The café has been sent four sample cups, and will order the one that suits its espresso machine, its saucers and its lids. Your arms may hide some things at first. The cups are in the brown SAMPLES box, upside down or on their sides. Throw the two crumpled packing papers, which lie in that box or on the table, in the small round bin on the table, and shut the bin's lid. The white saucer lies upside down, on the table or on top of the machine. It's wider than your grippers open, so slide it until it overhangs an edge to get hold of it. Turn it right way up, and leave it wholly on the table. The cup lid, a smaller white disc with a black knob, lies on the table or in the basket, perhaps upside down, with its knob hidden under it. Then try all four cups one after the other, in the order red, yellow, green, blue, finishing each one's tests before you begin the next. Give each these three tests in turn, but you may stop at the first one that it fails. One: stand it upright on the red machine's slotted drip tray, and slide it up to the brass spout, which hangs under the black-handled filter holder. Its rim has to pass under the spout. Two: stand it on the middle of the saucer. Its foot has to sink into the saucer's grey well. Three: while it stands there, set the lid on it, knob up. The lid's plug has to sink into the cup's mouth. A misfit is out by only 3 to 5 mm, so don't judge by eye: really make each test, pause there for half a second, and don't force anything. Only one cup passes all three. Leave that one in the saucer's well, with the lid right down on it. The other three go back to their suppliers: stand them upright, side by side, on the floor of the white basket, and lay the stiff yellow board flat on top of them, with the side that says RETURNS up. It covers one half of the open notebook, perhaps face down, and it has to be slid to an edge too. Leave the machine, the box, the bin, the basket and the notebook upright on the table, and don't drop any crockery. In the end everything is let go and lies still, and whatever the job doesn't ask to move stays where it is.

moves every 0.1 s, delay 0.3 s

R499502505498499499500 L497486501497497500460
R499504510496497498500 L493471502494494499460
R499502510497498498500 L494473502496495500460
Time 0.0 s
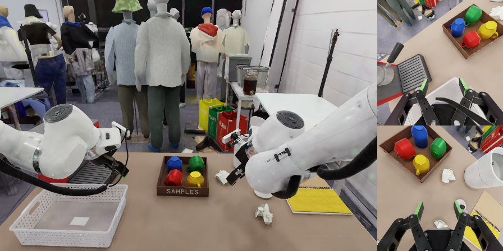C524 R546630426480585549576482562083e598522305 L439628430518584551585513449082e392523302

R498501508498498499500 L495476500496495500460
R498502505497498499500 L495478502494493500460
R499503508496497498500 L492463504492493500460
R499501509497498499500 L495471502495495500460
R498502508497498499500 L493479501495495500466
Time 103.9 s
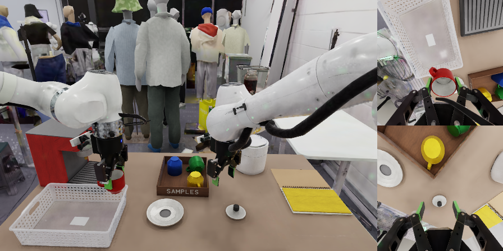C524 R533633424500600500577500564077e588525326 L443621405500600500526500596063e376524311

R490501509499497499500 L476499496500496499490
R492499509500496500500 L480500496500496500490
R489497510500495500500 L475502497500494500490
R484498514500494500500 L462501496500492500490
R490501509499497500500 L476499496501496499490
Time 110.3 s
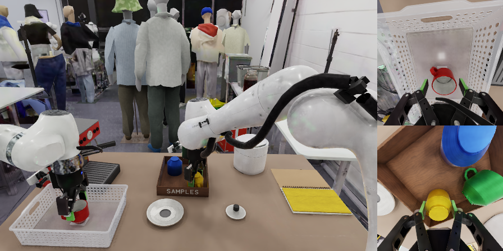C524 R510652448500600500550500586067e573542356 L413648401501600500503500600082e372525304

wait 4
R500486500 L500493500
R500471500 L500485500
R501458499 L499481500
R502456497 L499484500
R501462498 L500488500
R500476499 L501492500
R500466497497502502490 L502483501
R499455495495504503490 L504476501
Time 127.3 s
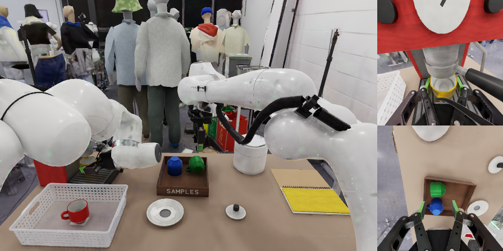C524 R512625473501600500513499401071e569556368 L396641460410534527529502596069e430545351

hold
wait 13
L500500500500500500460
L500500500500500500460
L500500500500500500460
L500500500500500500460
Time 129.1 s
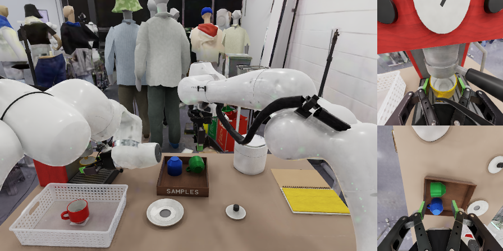C524 R512625473501600500513499401071e569556368 L396641460410534527529501596073e430545351

L500500500500500500460
L500500500500500500460
hold
hold
hold
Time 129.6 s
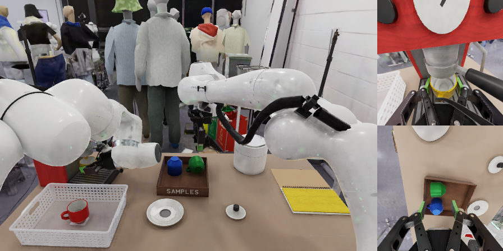C524 R512625473501600500513499401071e569556368 L396641460410534527529501596067e431545350

hold
L513500498
L526500496
L538499494
L538499494
L521500498
L519495498
L525491496
L529490495
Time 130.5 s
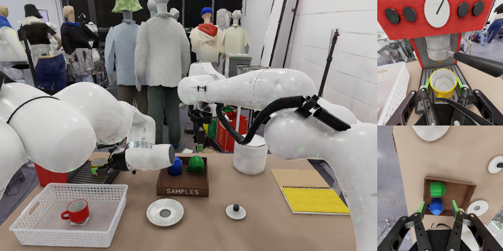C524 R512625473501600500513499401071e569556368 L410641458410534528530501595066e434546349

L530490492500500501490
L527493492499501500490
L533490490499502500490
L522491492
L519495488500502501490
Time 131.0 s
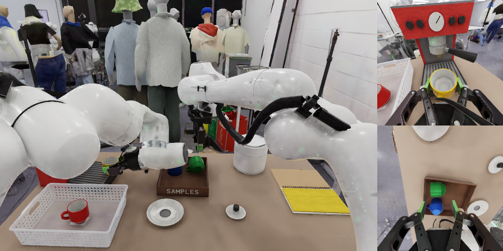C524 R512625473501600500513499401071e569556368 L421638455410534528530501595066e437547348

L521498486500504500490
L532496480500506500490
L521494485500504501490
L516496488500503500490
L520498487500505500490
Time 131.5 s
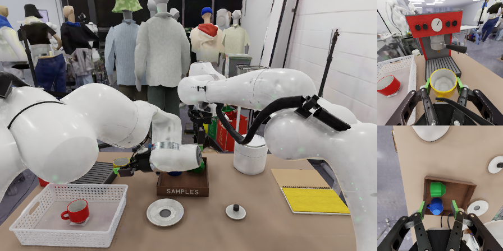C524 R512625473501600500513499401071e569556368 L436635449412535533536501593066e439546343

L532496480500507500490
L521496484501504501490
L516498488501503500490
L518499486500505500490
L531497478500507500490
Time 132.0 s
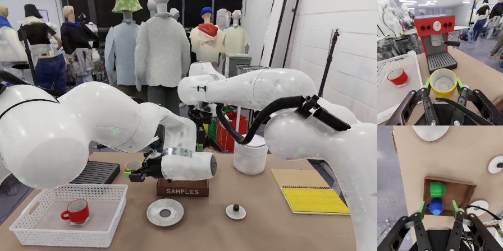C524 R512625473501600500513499401071e569556368 L449633441416535541545501590066e440544337

L520496483500504501490
L515499487500504501490
L517502485500505500490
L529501475500508500490
L519498481501505501490
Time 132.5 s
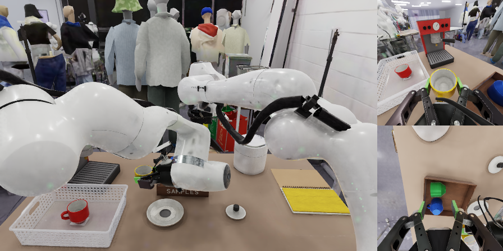C524 R512625473501600500513499401071e569556368 L459633433419535548552501586066e441542333

L513499485500504501490
L516503483500506500490
L526503473500509500490
L516500481501505501490
L512501485500504501490
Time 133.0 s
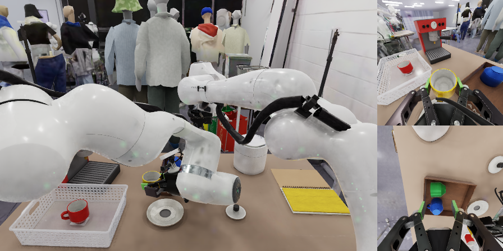C524 R512625473501600500513499401071e569556368 L469634424425535556560501580066e441541329

L515504483500506500490
L525505471500509500490
L514502479501506501490
L511502485500505500490
L512504485500505500490
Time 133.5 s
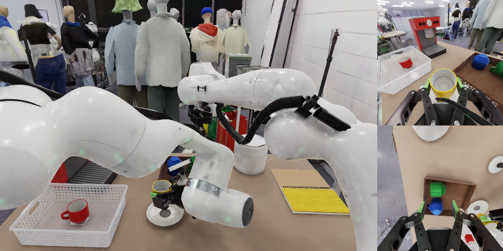C524 R512625473501600500513499401071e569556368 L479636413433535565570501572066e441540324

L518504477500507500490
L514502480501505501490
L506502492
L505501495500502500490
L507501493500503500490
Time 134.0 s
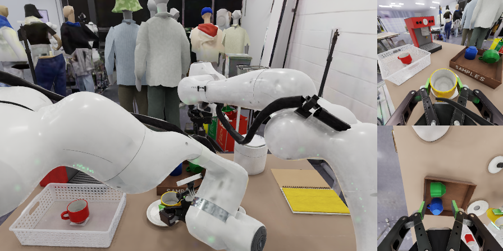C524 R512625473501600500513499401071e569556368 L488638402440534572577501563066e441539320

L508501491500503501490
L504500493500502501490
L504500495
L504501495500502500490
L505501494
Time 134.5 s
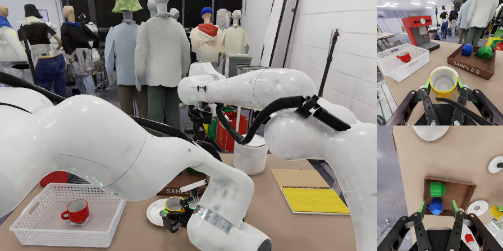C524 R512625473501600500513499401071e569556368 L491639398444535575580501560066e441539318

L504501495501502500490
L502500497
hold
hold
hold
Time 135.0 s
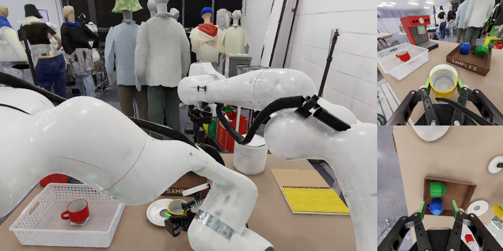C524 R512625473501600500513499401071e569556368 L493639396446535577582501557066e441539318

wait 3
L492502511
L484504522
L479507530
L482506526
L487503518
L490503513
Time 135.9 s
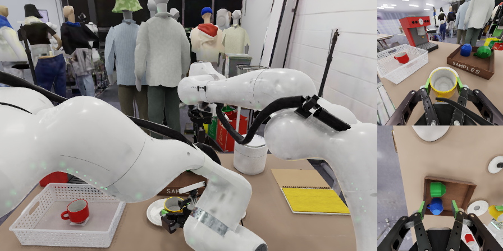C524 R512625473501600500513499401071e569556368 L489640401445534577582501558066e441539319

L491505511
L493506510
L495507507
L497506505
L498507503
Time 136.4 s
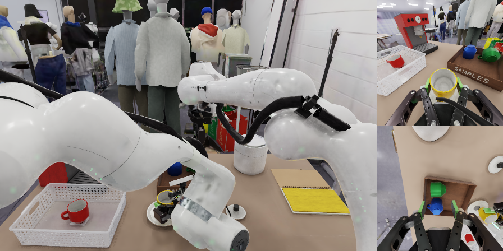C524 R512625473501600500513499401071e569556368 L483642410446534577582501557066e439538322

L499507502
L499508501
L500508500
L500505500500500500514
L500502501500500500514
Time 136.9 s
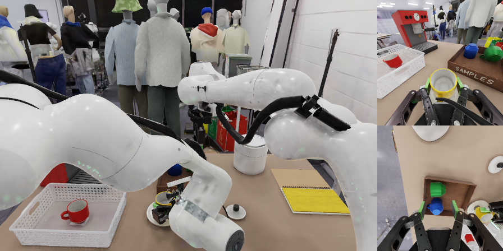C524 R512625473501600500513499401071e569556368 L481645412446534577582501557066e440539323

L500500501500500500514
L500500500500500500507
hold
hold
hold
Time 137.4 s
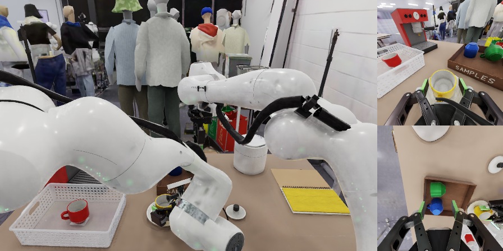C524 R512625473501600500513499401071e569556368 L481646412446534577582501557080e441539323

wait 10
L504488494499500500500
L509476487
L512469482493503496500
L511473483487505493500
L505482488484507490500
L503486491484506491500
L506490488484507492500
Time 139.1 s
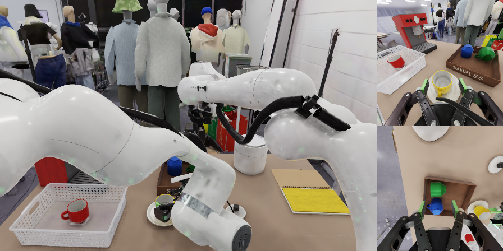C524 R512625473501600500513499401071e569556368 L485639408448537577583502556080e436536321

L507489488484506492500
L505489491484505490500
L502491493483503490500
L500498498485497490500
L498503502487492490500
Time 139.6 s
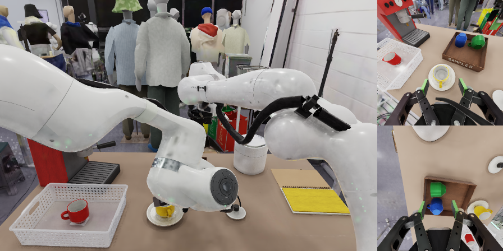C524 R512625473501600500513499401071e569556368 L489630401467568566590501544080e415526320

L497507505488489490500
L496507506488488490500
L495506507489488491500
L497507506489488491500
L498508506489488490500
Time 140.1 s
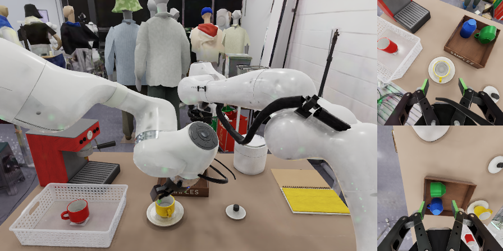C524 R512625473501600500513499401071e569556368 L488630402476586545584495554080e408525321

L497507507488488490500
L496506507488488490500
L497506506489489491500
L500504504494494494500
L500504502495495495500
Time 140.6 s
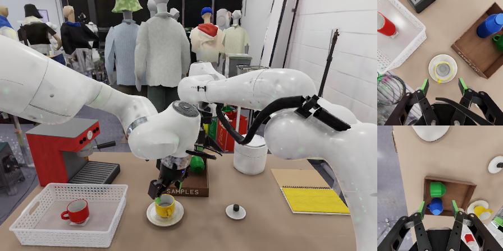C524 R512625473501600500513499401071e569556368 L486633405483596524570494571080e407525323

L500503502494493495500
L497504505492492494500
L499502505495495496500
L501503502495496496500
L500503502494494495500
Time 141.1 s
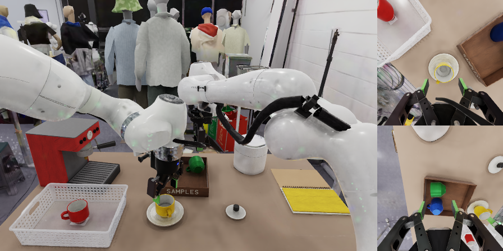C524 R512625473501600500513499401071e569556368 L484635407492599509557497582080e408525325

L499503503495496496500
hold
L504499498
L502499499
hold
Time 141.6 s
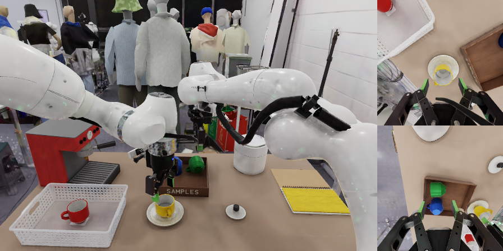C524 R512625473501600500513499401071e569556368 L482637410500600500549500587080e409526327

hold
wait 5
L501510499
L502518499
L502521499
L502512499
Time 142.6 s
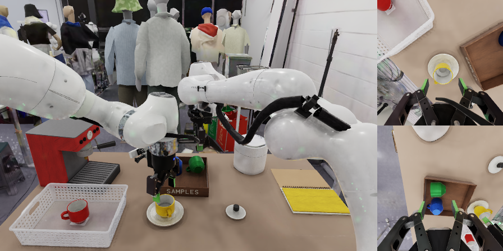C524 R512625473501600500513499401071e569556368 L483637409500600499549501587080e409526327

L501506499
L500507500
L500510500
L500510500
L500508500
